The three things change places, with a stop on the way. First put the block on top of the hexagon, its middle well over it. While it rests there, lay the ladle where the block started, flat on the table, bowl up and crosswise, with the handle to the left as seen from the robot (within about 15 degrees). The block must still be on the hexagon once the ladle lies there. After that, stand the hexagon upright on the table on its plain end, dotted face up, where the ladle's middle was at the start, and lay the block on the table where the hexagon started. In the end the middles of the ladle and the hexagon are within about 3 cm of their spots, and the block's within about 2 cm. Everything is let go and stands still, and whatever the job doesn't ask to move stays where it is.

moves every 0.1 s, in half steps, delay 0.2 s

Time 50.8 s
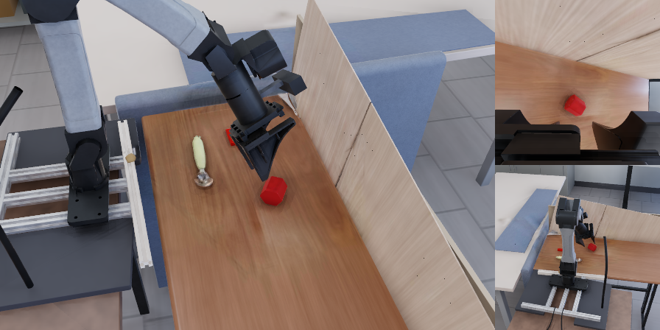C545 R505660410545585473533456417066

R519476506468464514500
R519476506468464514500
R519476506468464514500
R521476507468464514500
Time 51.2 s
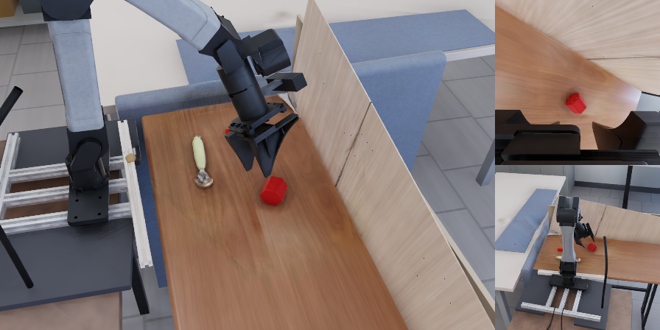C545 R504660410539586468555450433066

R521476507468464514500
R520476509468466514500
R518476508468468512500
R520478509471470511500
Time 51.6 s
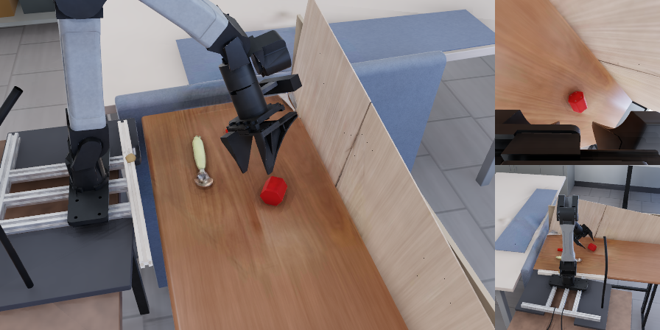C545 R504660410535586462570450450066

R521478507474474509500
R521478507478476506500
R520476509487484501500
R520478509491490496500
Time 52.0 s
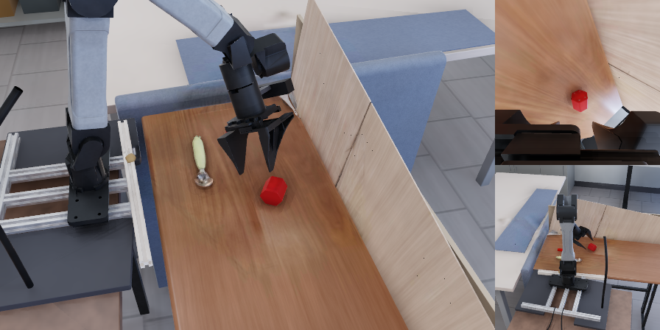C545 R504659410532584457581452466066

R522480510494494493500
R521482511496496494500
R520482513497496492500
R519482512499496493500
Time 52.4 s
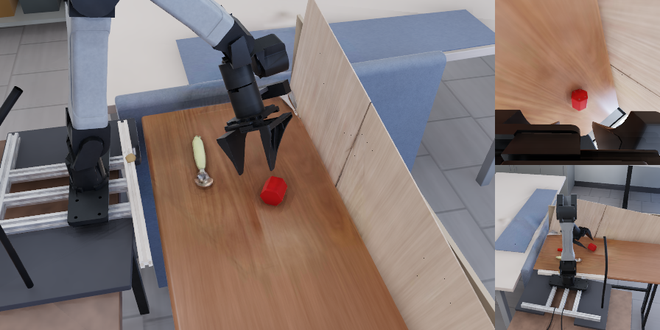C545 R504659410532583455583452470066

R514486508499498493500
R509490504
R506492502
R506496502
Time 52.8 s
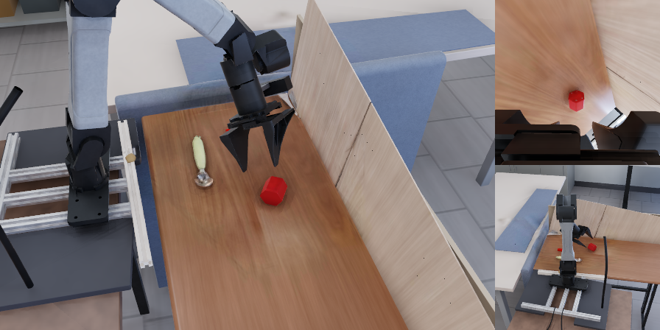C545 R506657411534582455582450472066

R504498502
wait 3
R508520497502498501492
R515538491502498501492
R506544485
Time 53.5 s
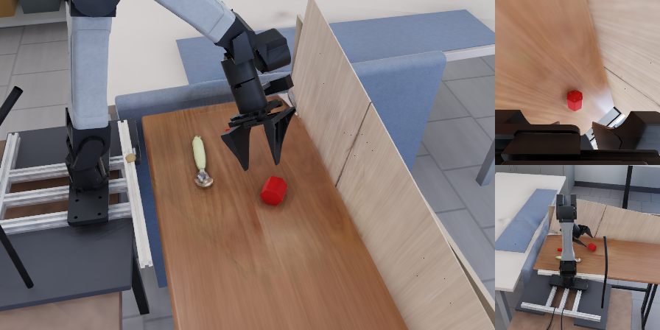C545 R508657412538581456580447472058

R495550481498498510500
R492550477497498512500
R490550478499498513500
R484548478498500514500
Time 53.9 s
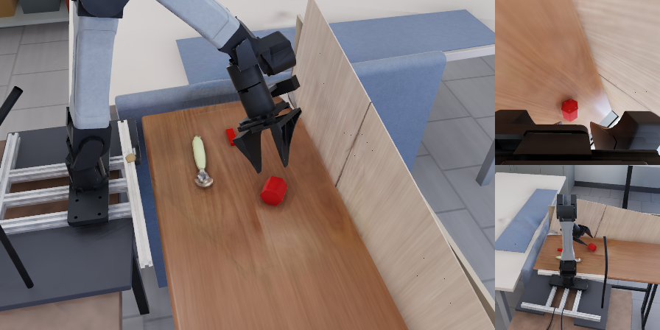C545 R512661412541581457579445473058

R482544481498500514500
R484542482499500513500
R486540483500500511500
R486540483500502511500
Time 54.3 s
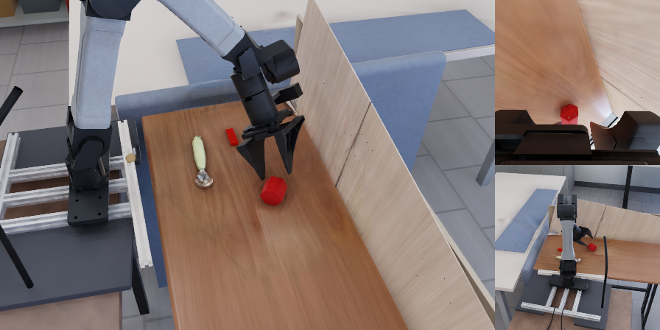C545 R513664411541581457580446474058

R484540482501502513500
R481536483501502513500
R482528486502502510500
R483524488500500509500
